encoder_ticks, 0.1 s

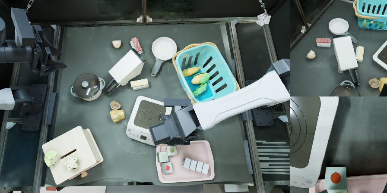R joints 14 118 90 -61 1 111, -162 -97 65, 1 1 -100, -5 -100 -1, 45. L joints 29 43 57 -50 0 0, 96 272 252, 35 -72 -60, -90 -43 0, 47. Camera -184 0 768, 28 1 -96, -2 -100 -1
2212,3394,3069,1353,2057,3306,45,2374,2541,2693,1475,2050,2050,47

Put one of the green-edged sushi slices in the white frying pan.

2207,3422,3058,1379,2059,3297,45,2374,2541,2693,1475,2050,2050,47
